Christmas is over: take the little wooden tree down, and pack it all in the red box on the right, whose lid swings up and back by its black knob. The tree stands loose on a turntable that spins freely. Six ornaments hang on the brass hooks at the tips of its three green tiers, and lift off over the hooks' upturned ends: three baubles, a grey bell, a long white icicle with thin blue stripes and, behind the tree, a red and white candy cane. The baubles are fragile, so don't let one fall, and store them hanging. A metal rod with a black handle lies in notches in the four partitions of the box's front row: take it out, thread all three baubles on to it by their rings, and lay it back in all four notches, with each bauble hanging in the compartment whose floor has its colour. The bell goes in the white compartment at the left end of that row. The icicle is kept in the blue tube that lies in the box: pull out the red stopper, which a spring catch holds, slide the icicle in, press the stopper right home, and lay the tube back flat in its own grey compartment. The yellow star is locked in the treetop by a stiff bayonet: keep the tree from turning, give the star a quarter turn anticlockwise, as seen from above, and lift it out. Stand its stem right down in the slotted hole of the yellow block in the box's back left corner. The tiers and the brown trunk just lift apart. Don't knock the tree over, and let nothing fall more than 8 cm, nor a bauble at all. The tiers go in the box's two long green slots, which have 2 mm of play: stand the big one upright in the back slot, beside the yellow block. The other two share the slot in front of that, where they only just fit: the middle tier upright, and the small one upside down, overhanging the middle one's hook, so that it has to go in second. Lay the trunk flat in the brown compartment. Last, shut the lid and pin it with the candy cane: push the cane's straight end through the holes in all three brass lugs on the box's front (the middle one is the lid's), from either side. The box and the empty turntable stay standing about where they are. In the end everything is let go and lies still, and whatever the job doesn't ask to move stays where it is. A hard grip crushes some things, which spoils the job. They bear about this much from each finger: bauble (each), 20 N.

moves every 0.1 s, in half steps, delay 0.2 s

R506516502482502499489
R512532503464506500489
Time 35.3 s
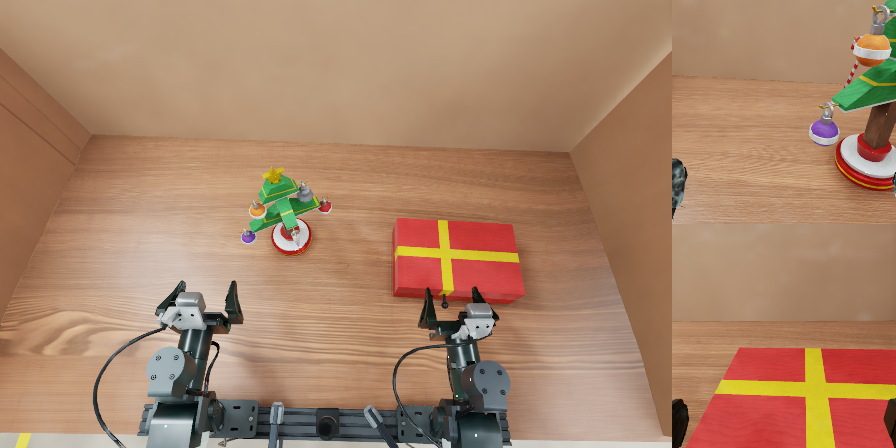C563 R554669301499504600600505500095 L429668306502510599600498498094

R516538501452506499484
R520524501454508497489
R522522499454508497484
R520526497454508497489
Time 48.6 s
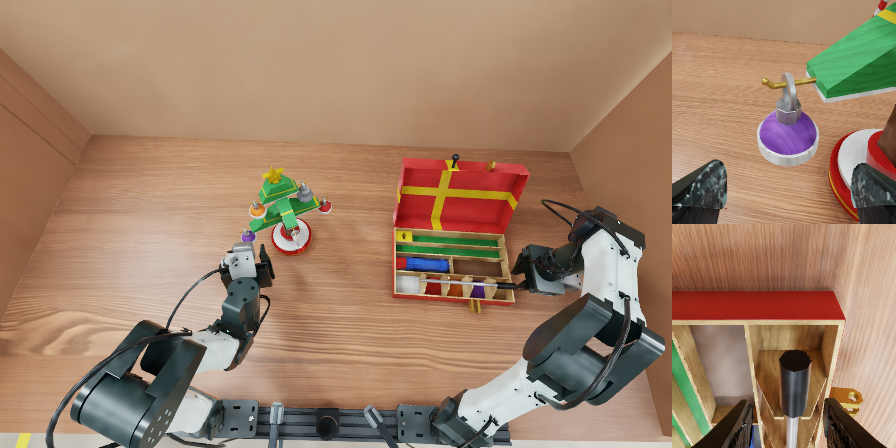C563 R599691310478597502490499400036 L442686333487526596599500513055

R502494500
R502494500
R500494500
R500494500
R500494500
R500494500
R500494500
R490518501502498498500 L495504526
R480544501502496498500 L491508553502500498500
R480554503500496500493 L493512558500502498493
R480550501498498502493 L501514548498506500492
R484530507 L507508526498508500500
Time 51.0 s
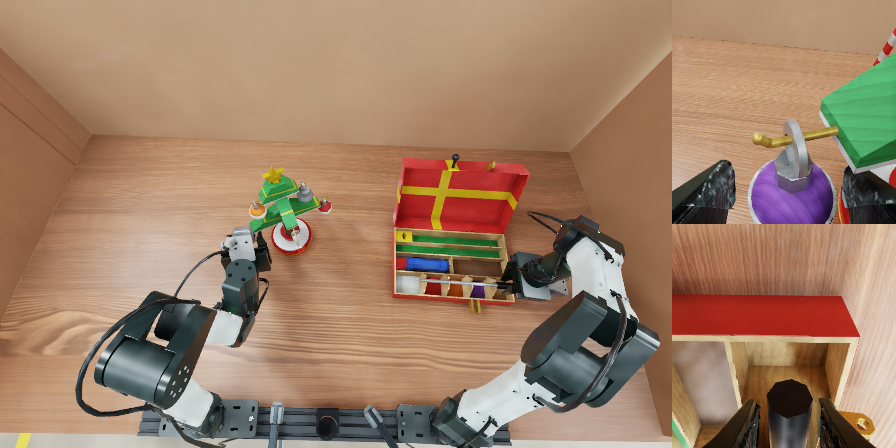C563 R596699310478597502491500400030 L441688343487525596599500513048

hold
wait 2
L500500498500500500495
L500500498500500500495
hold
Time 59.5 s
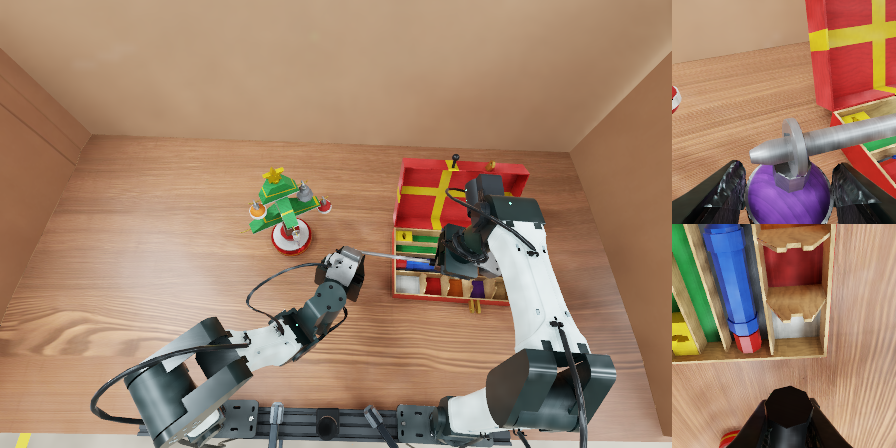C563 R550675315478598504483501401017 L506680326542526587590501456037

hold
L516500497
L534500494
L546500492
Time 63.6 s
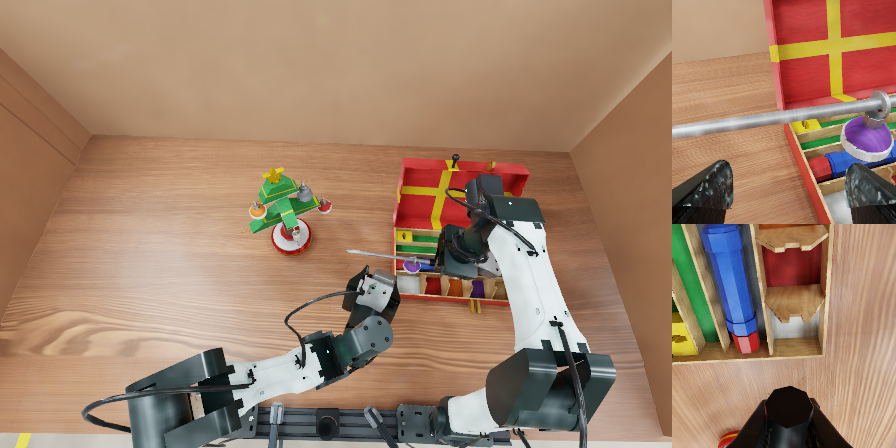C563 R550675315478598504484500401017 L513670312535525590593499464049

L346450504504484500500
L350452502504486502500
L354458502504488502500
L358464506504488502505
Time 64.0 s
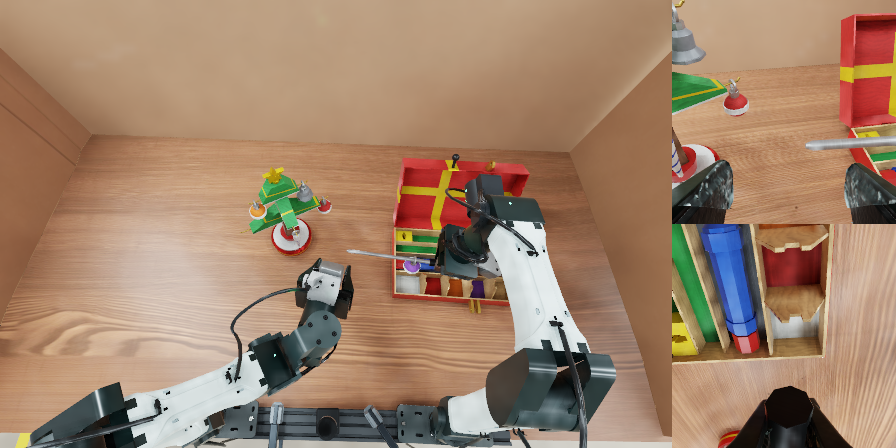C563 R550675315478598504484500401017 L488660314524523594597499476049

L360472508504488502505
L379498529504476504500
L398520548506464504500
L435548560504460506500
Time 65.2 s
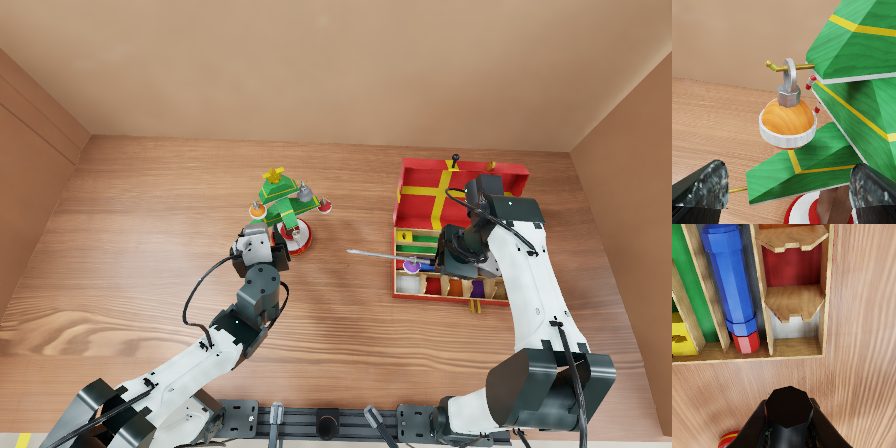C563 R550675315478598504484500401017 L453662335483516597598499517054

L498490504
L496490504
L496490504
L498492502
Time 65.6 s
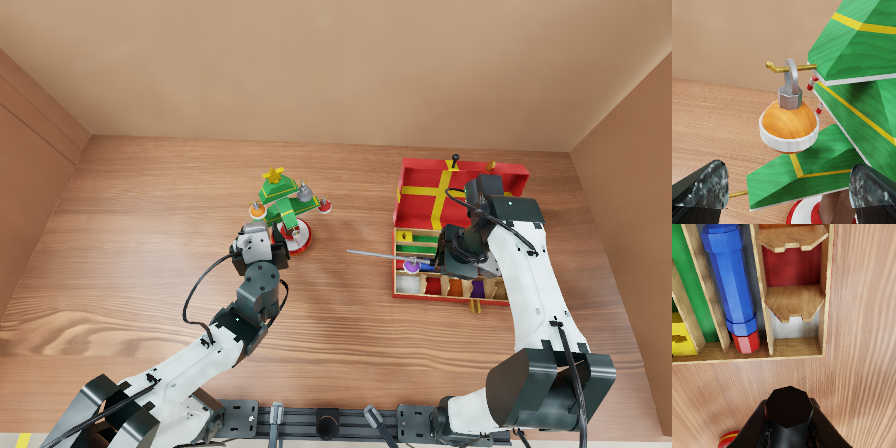C563 R550675315478598504484500401017 L453662335484516597599499516054

L500494502
L500494500
L498496500
L498496500
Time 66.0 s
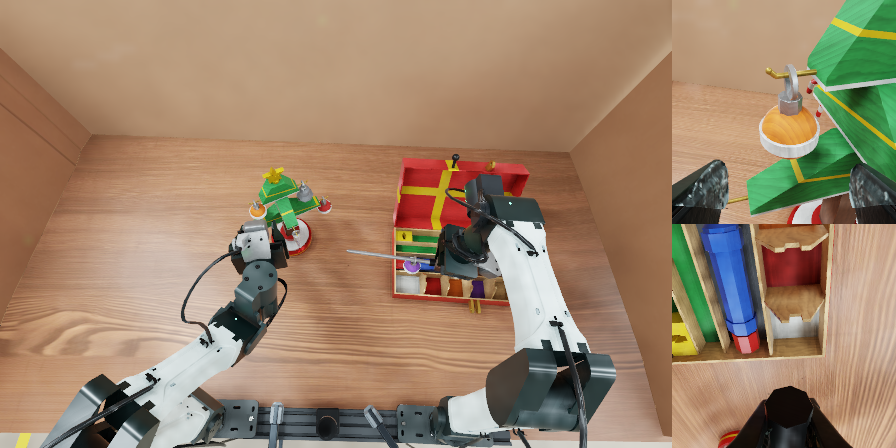C563 R550675315478598504484500401017 L453662336485516598599500515054

L498496498
hold
hold
hold
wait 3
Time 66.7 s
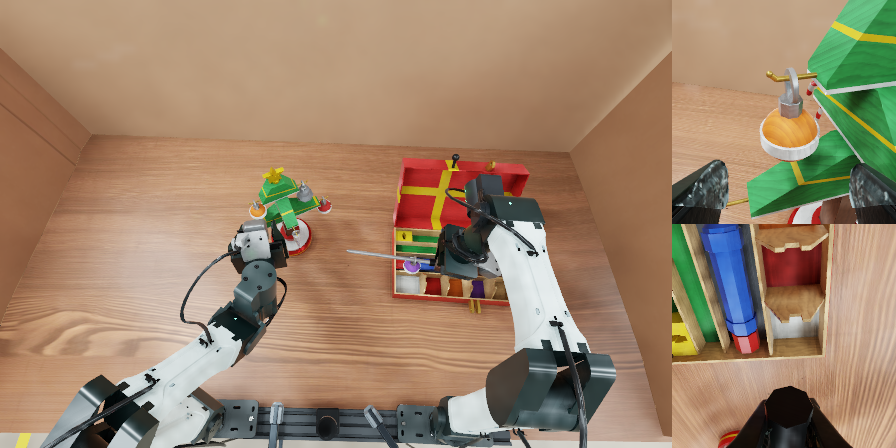C563 R550675315478598504484500401017 L453661336485515598599499515054

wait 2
L496504530
L491508561
L494514568498502500495
L501524558494506502495
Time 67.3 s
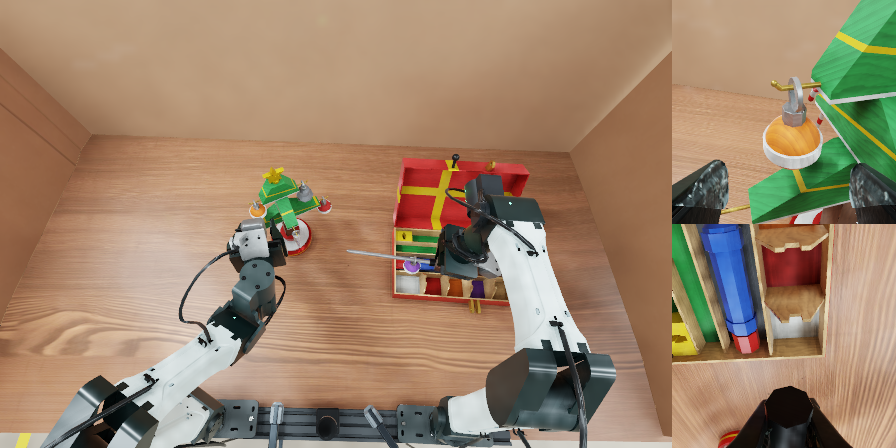C563 R550675315478598504484500401017 L451659340483513598598497517054

L506520534494506504500
L507514520496504502500
L507512512
L505514510
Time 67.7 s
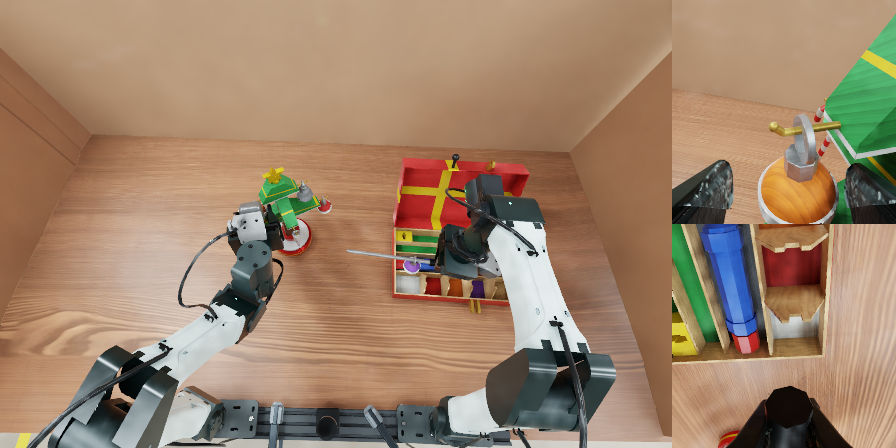C563 R550675315478598504484500401017 L451661346485514598599498516049

L502514508
L502514508
L502512506
L500506504
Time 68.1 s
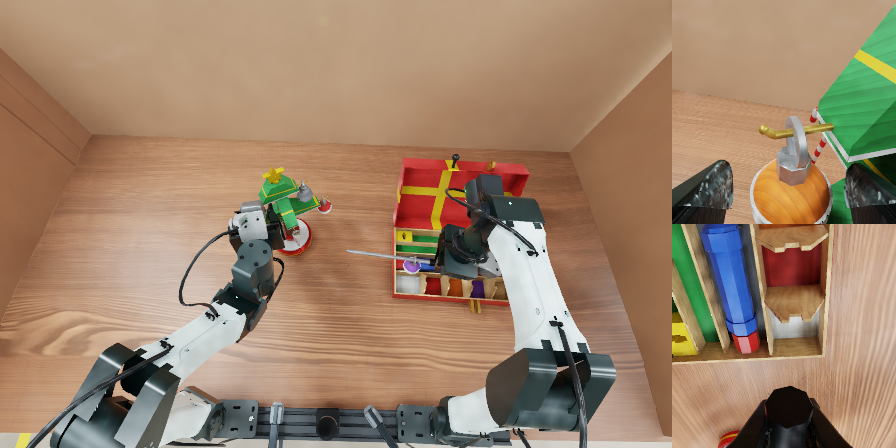C563 R550675315478598504484500401017 L451662347485515598599498515049

hold
hold
hold
hold
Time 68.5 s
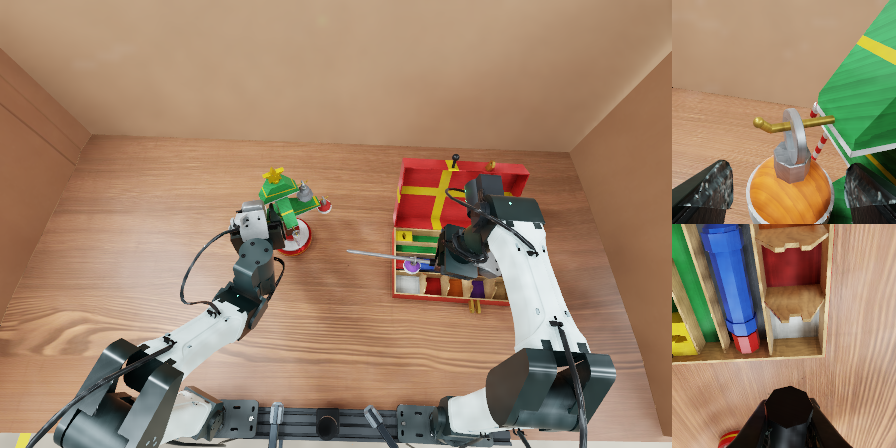C563 R550675315478598504484500401017 L451663347485515598599498515049

hold
L500500500500500502495
L500500500500500502495
L500500500500500500495
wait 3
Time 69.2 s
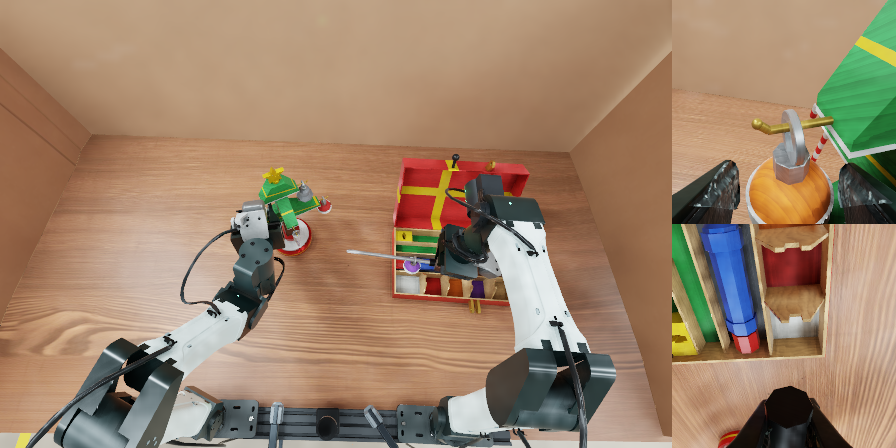C563 R550675315478598504484500401017 L451663347485515598599499515042

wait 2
L500500500500500500495
L500500500500500500495
L500500500500500500495
hold
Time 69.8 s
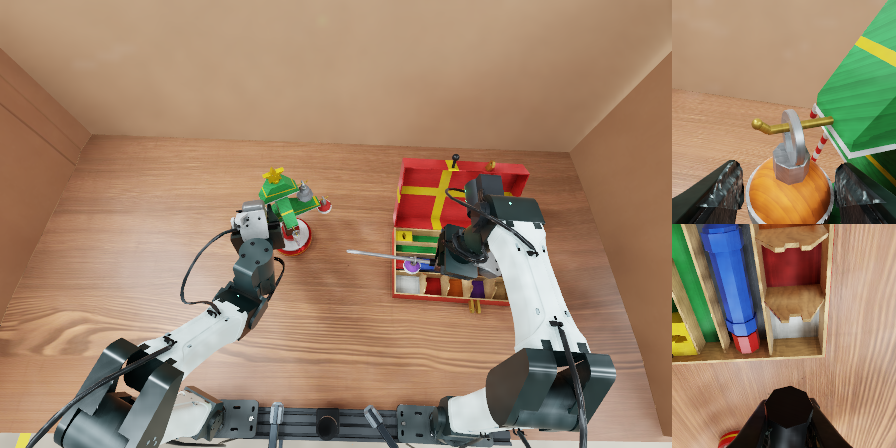C563 R550675315478598504484500401017 L451663347485515598599499515038

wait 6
L500492498
L498484498
L498484498
L498484496
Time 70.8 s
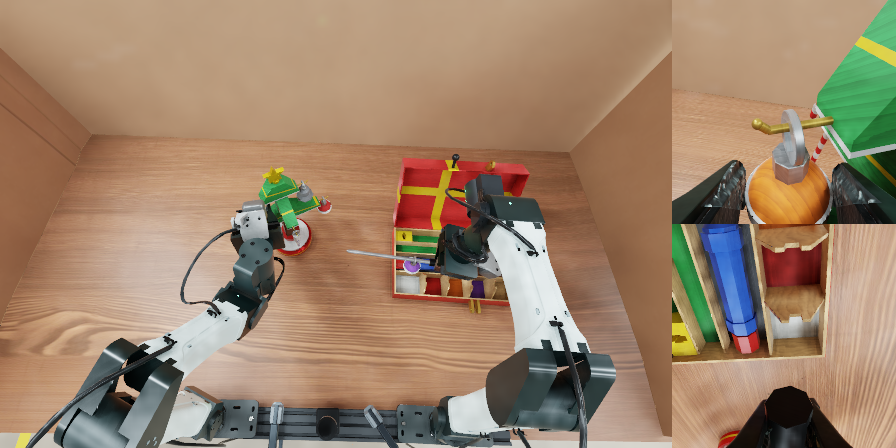C563 R550675315478598504484500401017 L451663347485516598599499515037

L489482491
L481480485
L469478480
L463484474
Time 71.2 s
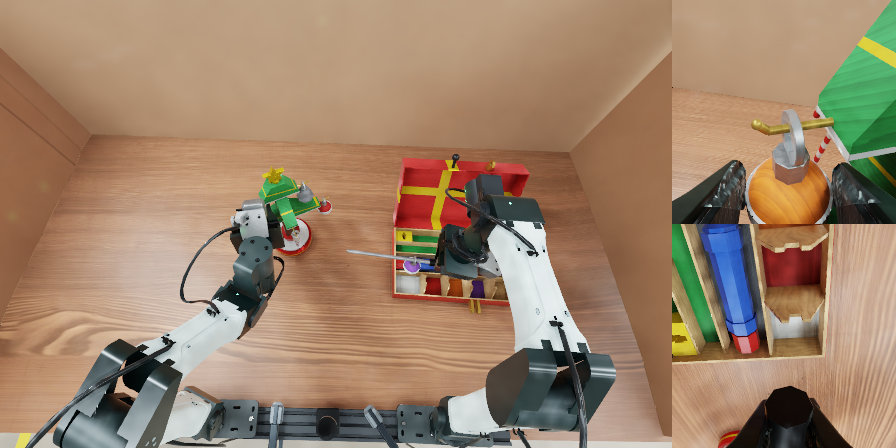C563 R550675315478598504484500401017 L450661347485516598599499516037

L452496467
L448504461
L493522438496514502500
L541538416496526502500
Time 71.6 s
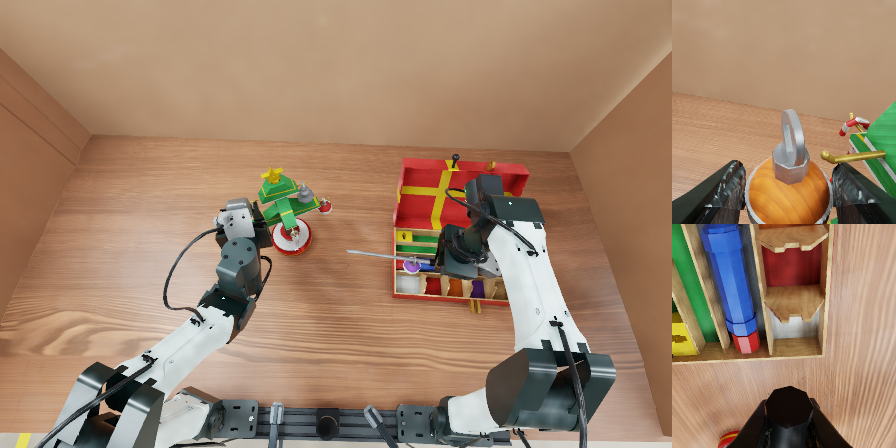C563 R550675315478598504484500401017 L442658345483514598598497517037

L583554401496532502500
L607556396498536502500
L606558394498534502500
L594560395496528502500
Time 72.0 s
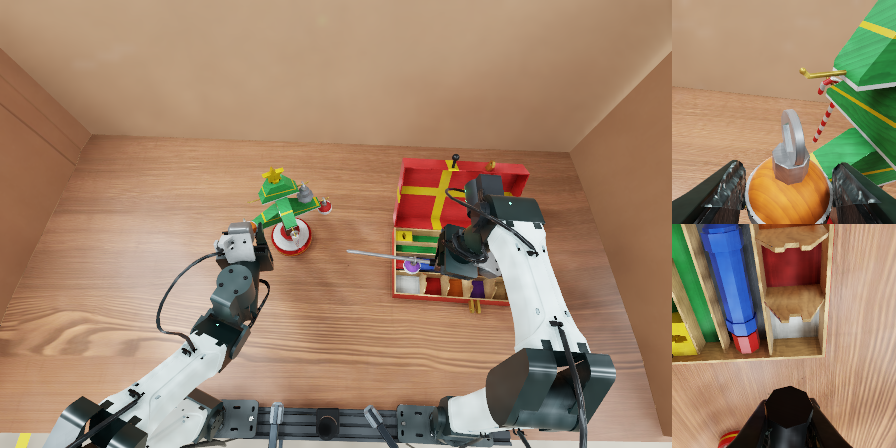C563 R550675315478598504484500401017 L454664331501515599600498500037

L593560407498528500500
L596560419498530498500
L591570475494530504500
L586572525494530508500
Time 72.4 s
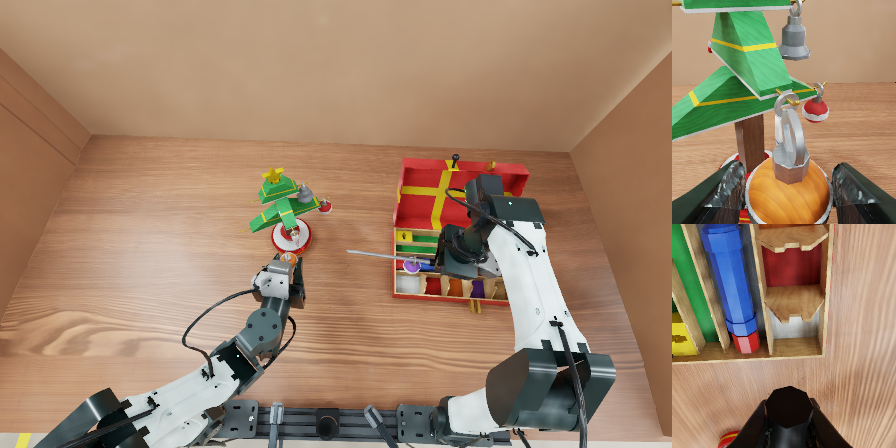C563 R550675315478598504484500401017 L476670317524512596597496477037

L580552564496530506500
L582528580498534504500
L579510548500528502500
L579506512500522502500
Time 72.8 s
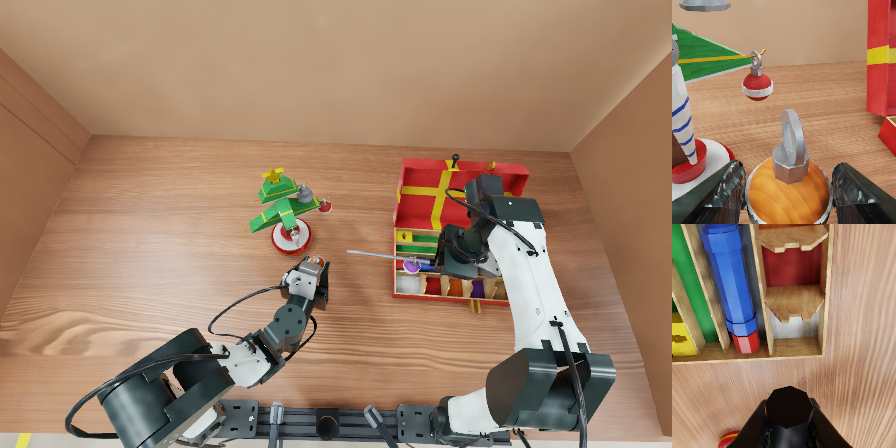C563 R550675315478598504484500401017 L488680326534516593594497466037

L567504488500514502500
L557506483498508502500
L533508486
L514508491
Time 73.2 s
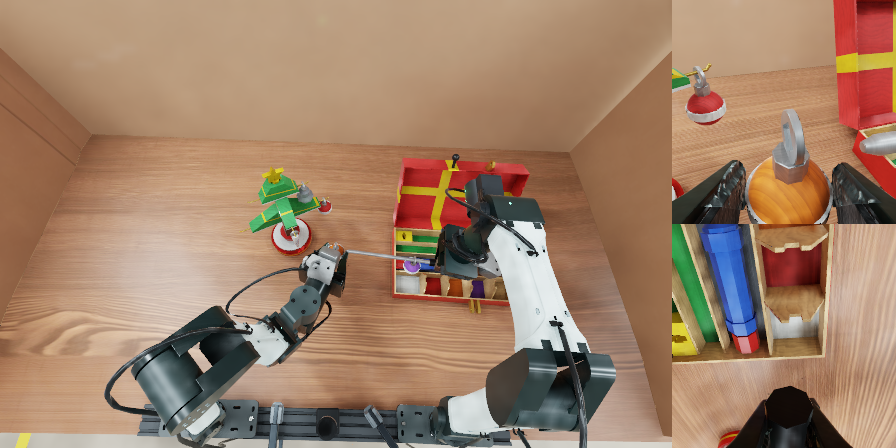C563 R550675315478598504484500401017 L499679328543515589590497457037

L502508494
L500510494
L502510494
L502508494
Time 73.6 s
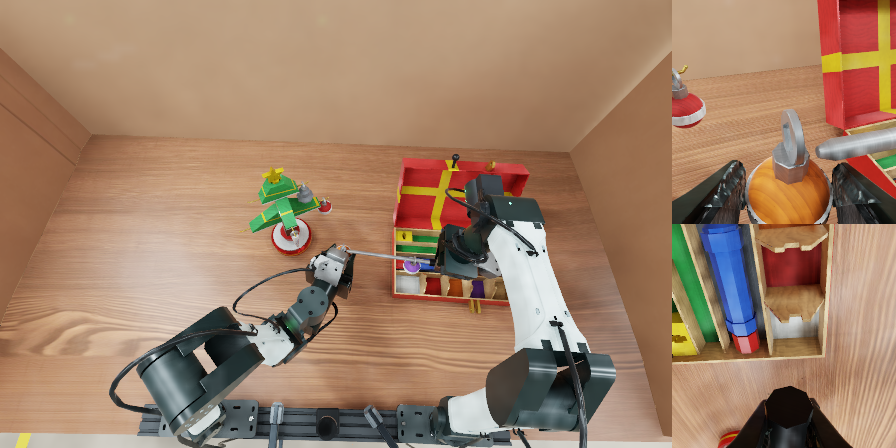C563 R550675315478598504484500401017 L501679328543515589590497457037

L500506496
L498504498
hold
hold
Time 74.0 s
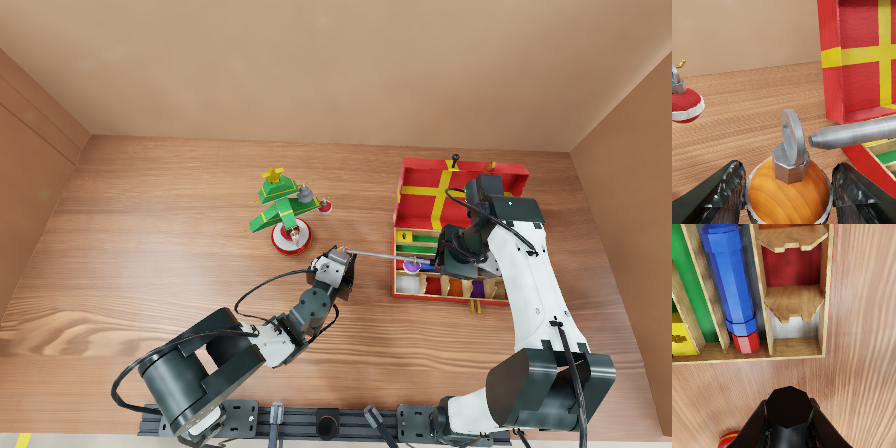C563 R550675315478598504484500401017 L501680327543516589590498457037

hold
hold
L502502496
L504502494
L504502496
L502502498
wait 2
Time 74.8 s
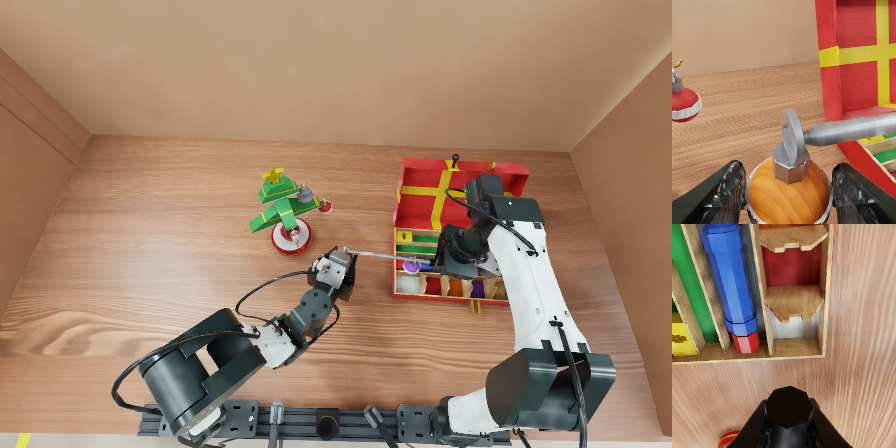C563 R550675315478598504484500401017 L501680326543516589590498457037

hold
L504502498
L508500498
L512500499
L514496501
L518492501
L520492499
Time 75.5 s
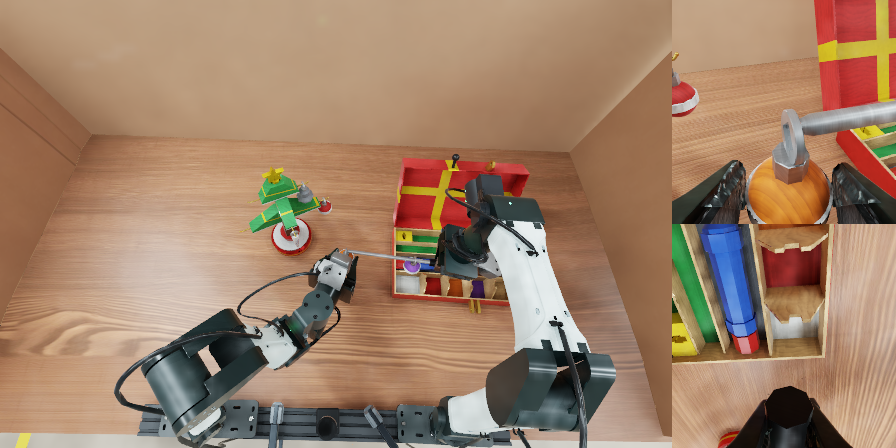C563 R550675315478598504484500401017 L502681326542517589590498457037

L520494499
L520496499
L514496501
L508496502
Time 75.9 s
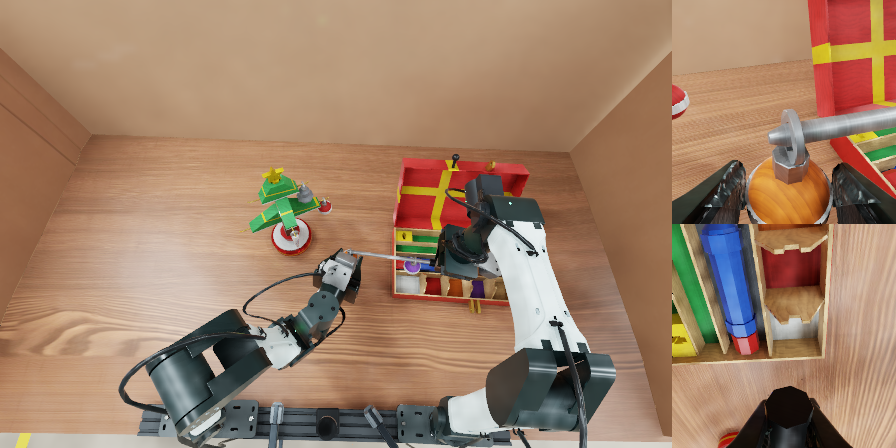C563 R550675315479598504484500401017 L505681325543516589590498457037

L504496502
L504496502
L504494502
L504496502
L504496502
L502496502
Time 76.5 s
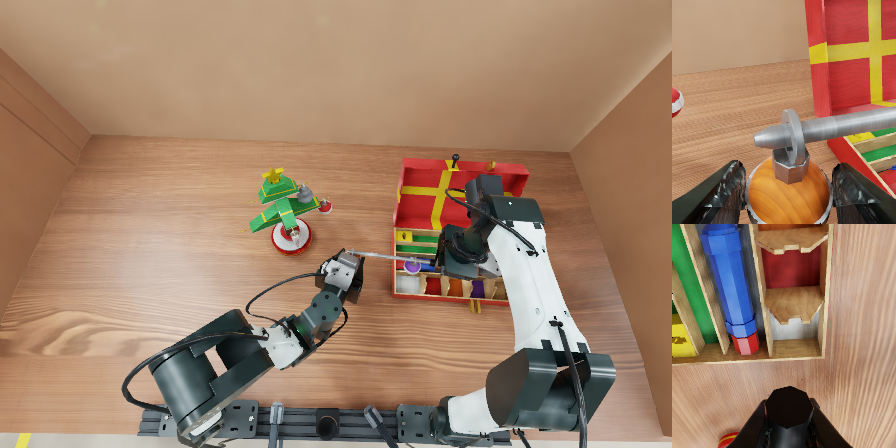C563 R550675315479598504484500401017 L506681325542517589590498457037

L502496502
hold
hold
hold
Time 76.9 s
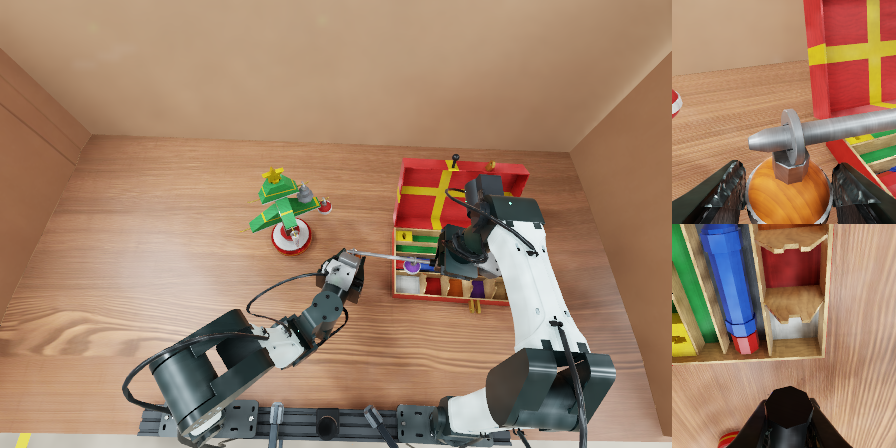C563 R550675315478598504484500401017 L506681326543516589590498457037

hold
L514498497
L530498494
L544498492
L544500492
L540500494
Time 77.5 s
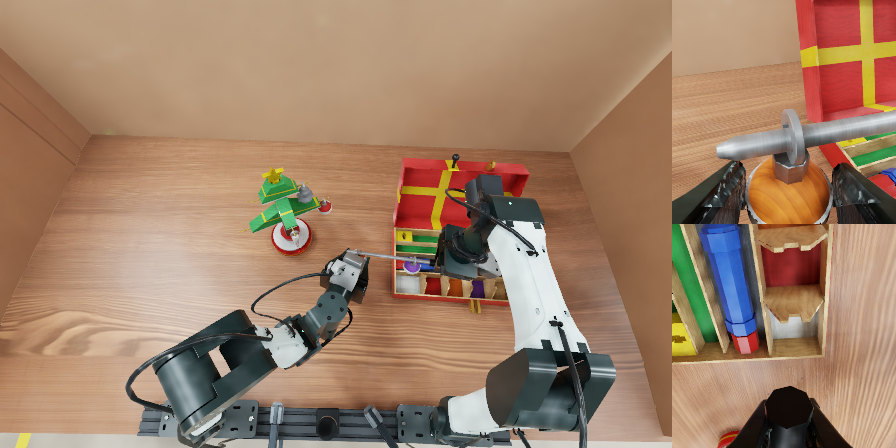C563 R550675315478598504484500401017 L511680325544516589590498456037

L538500494
L524500497
L522502497
L522502497
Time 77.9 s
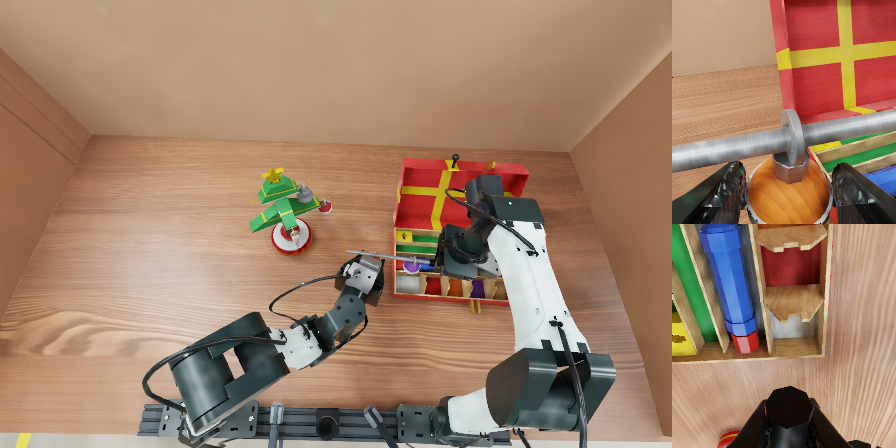C563 R550675315478597504484500401017 L518680323544516588590498456037

L524502497
L514502499
L510502499
L512502499
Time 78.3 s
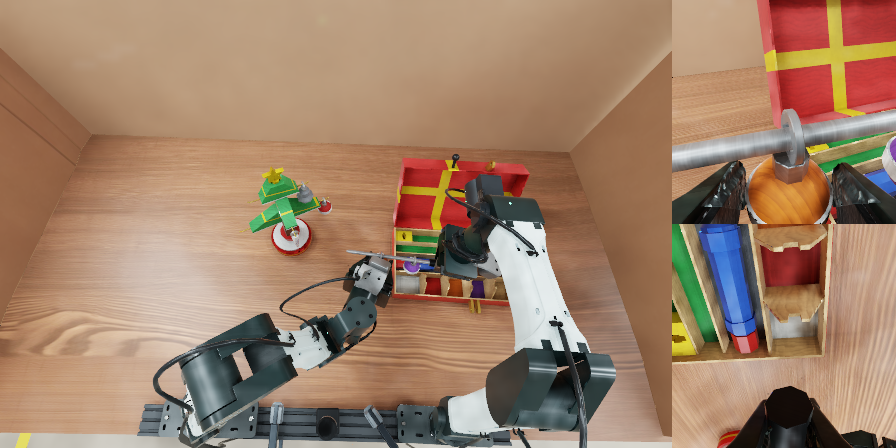C563 R550675315478597503484500401017 L522680323544516589590498456037

L516502497
L516502497
L514502497
L510502499
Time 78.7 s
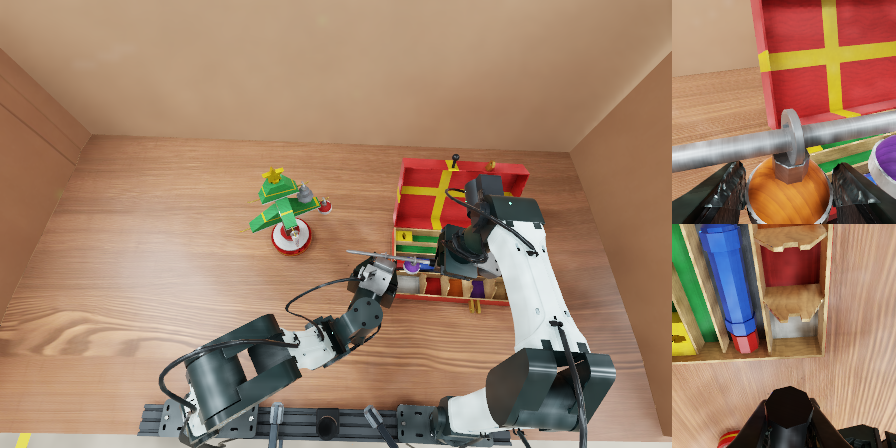C563 R550675315478597504484500401017 L524680322543516589590498456037

L504502500
hold
hold
hold
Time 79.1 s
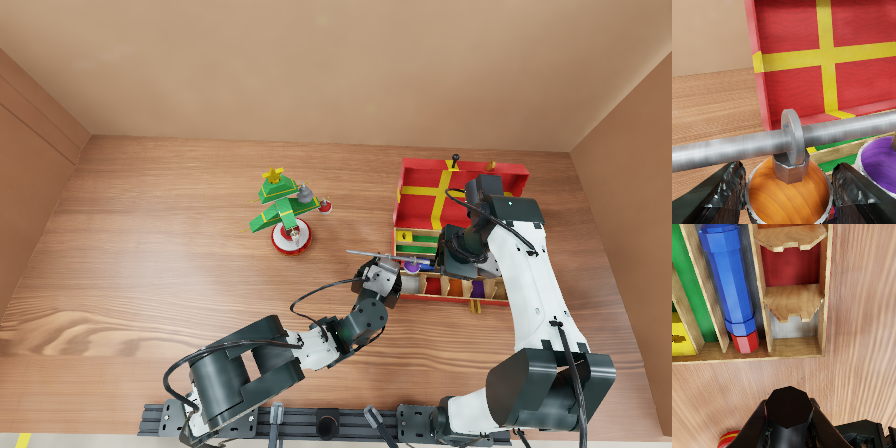C563 R550675315478597503484500401017 L526680322543516589590498457037

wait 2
R500498500500500500507 L500502500500500500512
L500502500500500500512
L484498469500500498506
L469492438
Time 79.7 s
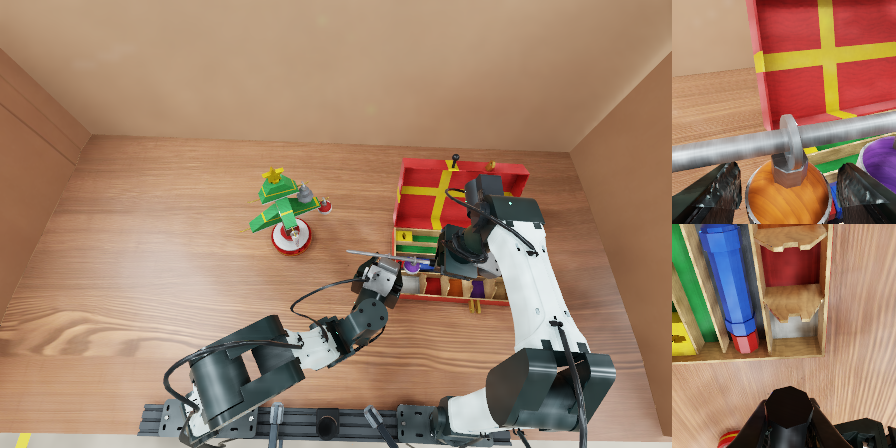C563 R550675315478597503484500401017 L525680322543516589590498457048

L467492438
L470474462
R532500496 L479468487504498492500
R564500493 L480474495502498494500
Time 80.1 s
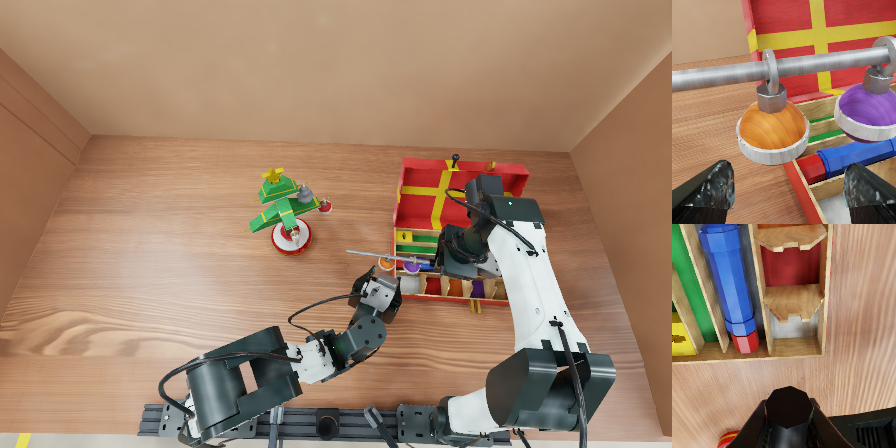C563 R550675315478597503484500401017 L524682314544518588590500455048

R585500487 L482480497
R591500487 L484480497
R590500489504494500500 L465486524502478496500
R590500489504492500500 L447492551502456498500
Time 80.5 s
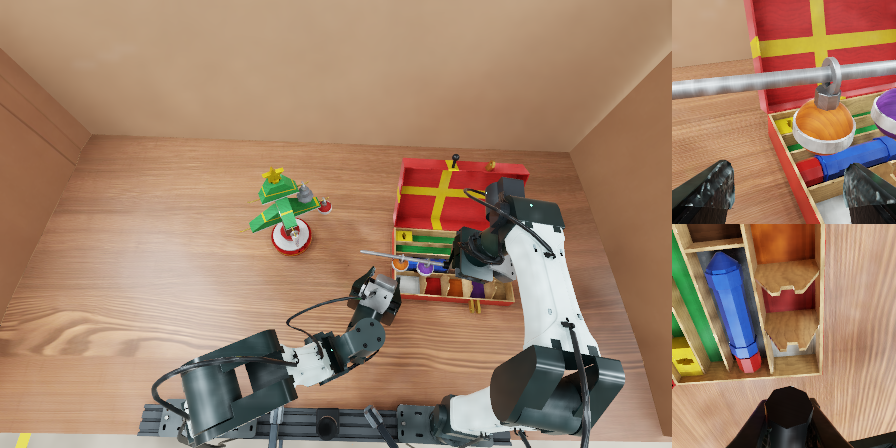C563 R561675313478597503480499402017 L523681314543517588590499456048

R587498487502492500500 L440498567500440498500
R588498489502492498500 L436496584502432496500
R590498489504490498500 L432508584502428496500
R590500489504492498500 L430514582502428496500
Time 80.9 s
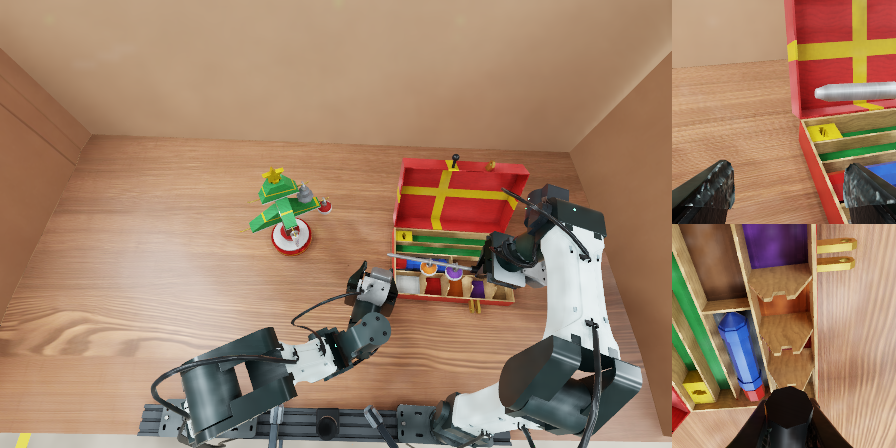C563 R575675310477597504480499402017 L518680321522517596597500477048

R587500487502492498500 L430512580504426494500
R585500487502492498500 L430506578508426492500
R571500488502492498500 L432504576509426489500
R559500489502492498500 L434502574513428487500
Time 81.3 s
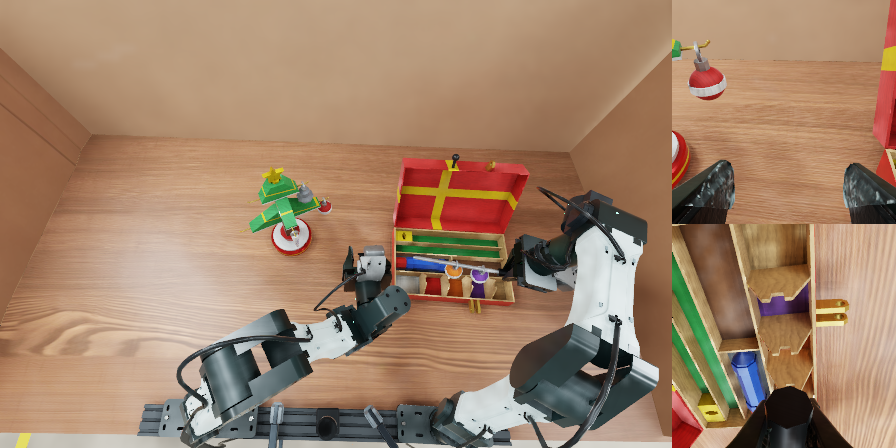C563 R589675309477597504480500402017 L509684334486520597599505513048

R536500492500492500500 L443500565517436481500
R520500497500494500500 L453496557523444477500
R510500499 L461498556527460473500
R508500498 L467504560530474468500
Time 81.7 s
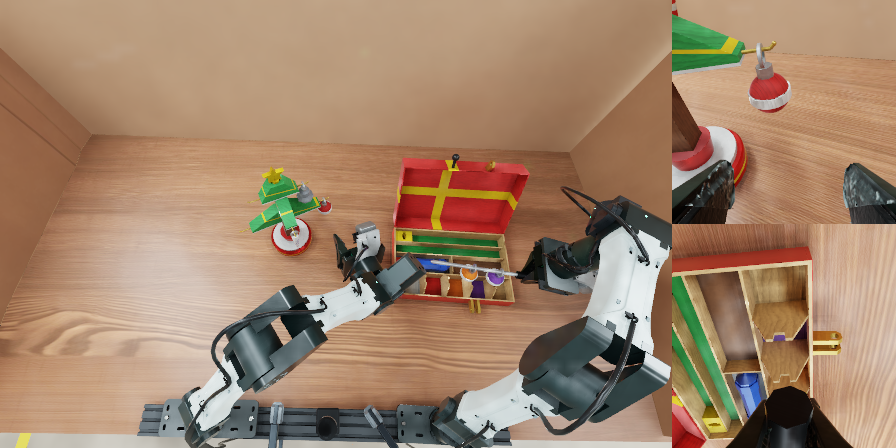C563 R596675308477597504483500402017 L499685344453521586588517544048

R508500498 L463508552519486481506
R508500498 L464508544508492498506
R508502498 L467516520497496512500
R506502498 L474518505491498517500
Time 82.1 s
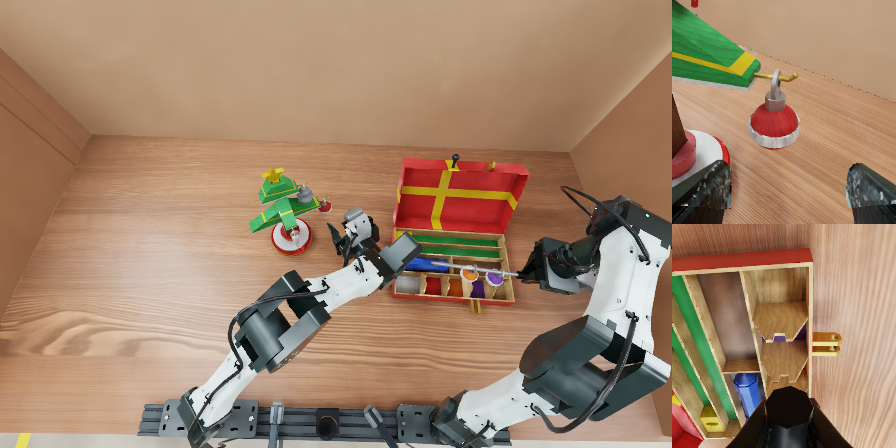C563 R596675308477597504484500401017 L496684353448517584583490554054

L482514499493498514500
L484512501495498510500
L484510501496498508500
L484510501496496508500
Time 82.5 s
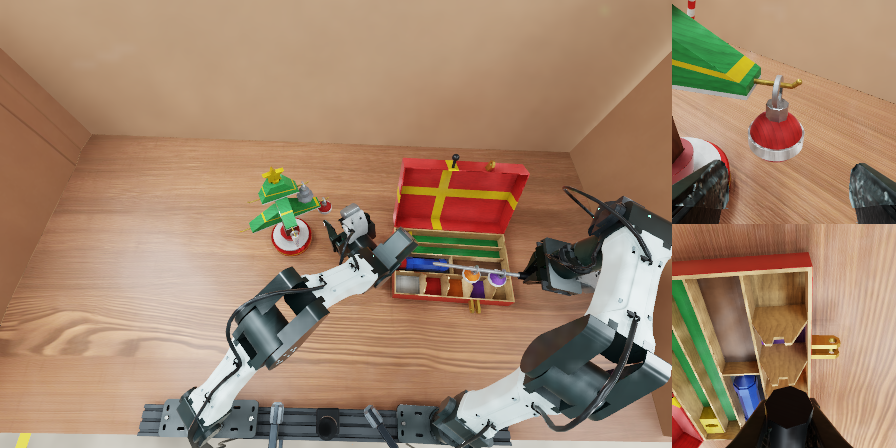C563 R597675307477597504484500401017 L495685354447517583584495554054

L486508501496496506500
L488506501
L496504502
L500504502
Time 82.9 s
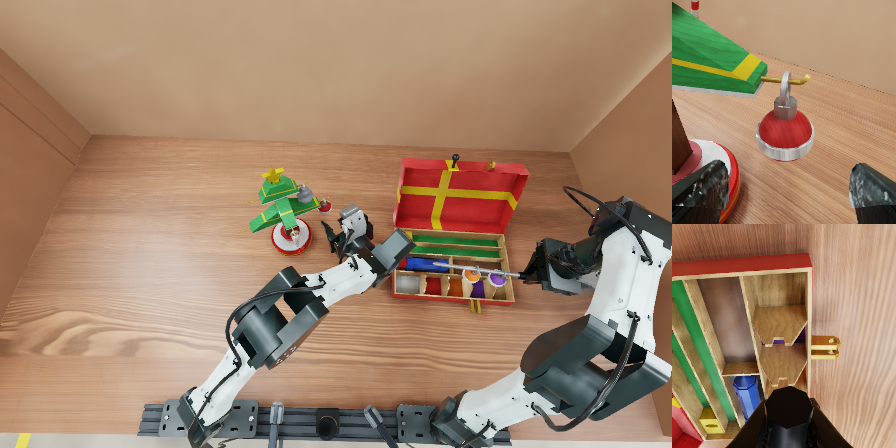C563 R597675307477597504484500401017 L493686353446517582584499555054

hold
hold
hold
L502496502
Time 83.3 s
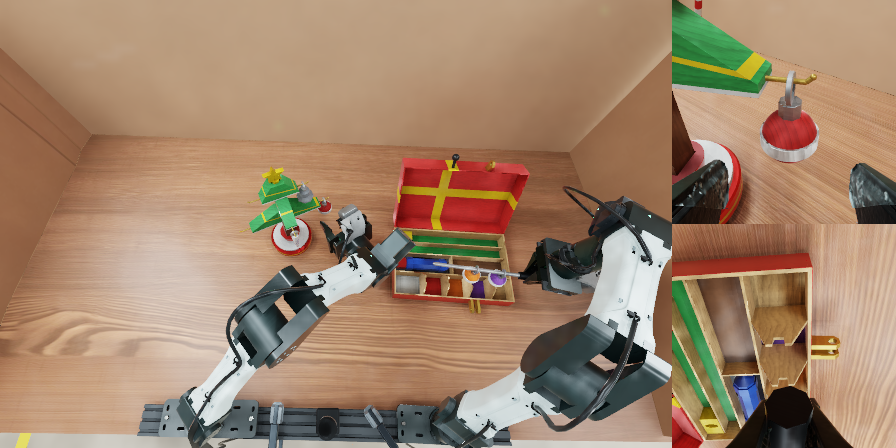C563 R597675307477597504484500401017 L492687353445517582583499555054

L502494502
L502496502
L502496502
hold
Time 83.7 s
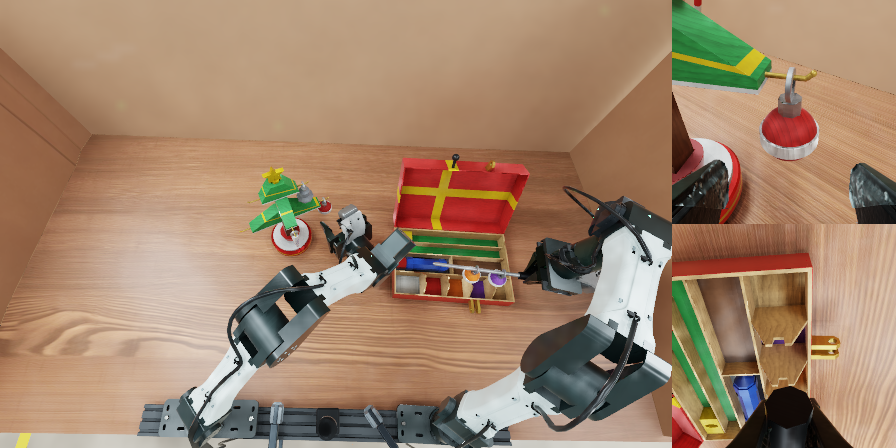C563 R597675307477597504484500401017 L493686353445517582583499556054

hold
hold
L481504523
L464508546
L453518549493500510495
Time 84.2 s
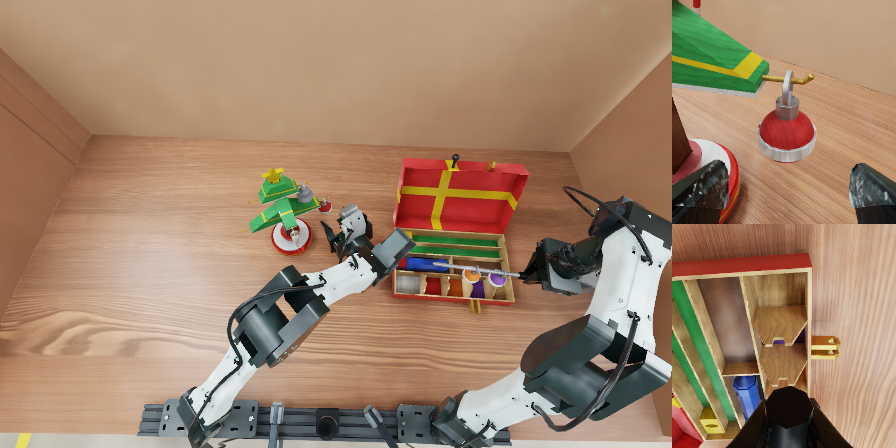C563 R597675307477597504484500401017 L494685355446516583583493556054

L454528537483504519495
L479528515483508517500
L496530500481508517500
L504526494485508513500
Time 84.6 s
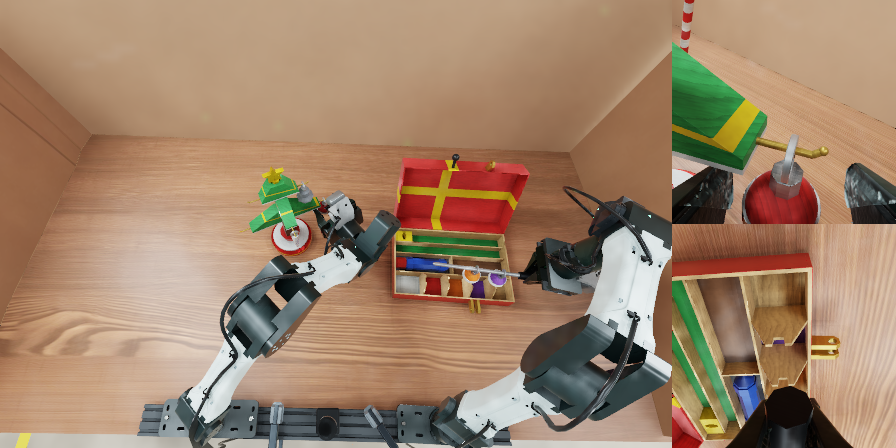C563 R597675307477597504484500401017 L486685363443514581581491558049

L504524494488506507500
L504520496492506504500
L506520496492506502500
L504518494494506502500
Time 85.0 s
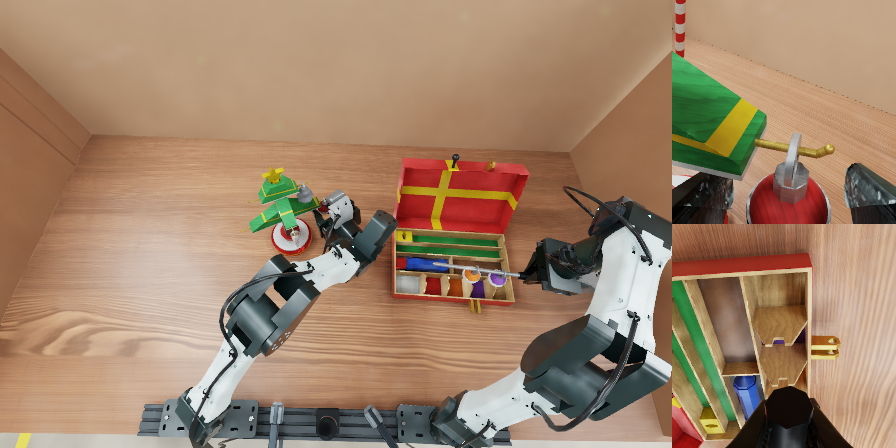C563 R597675307477597504484500401017 L486686363444515581582497557049

L504514494496504502500
L502510496
L504502498
hold
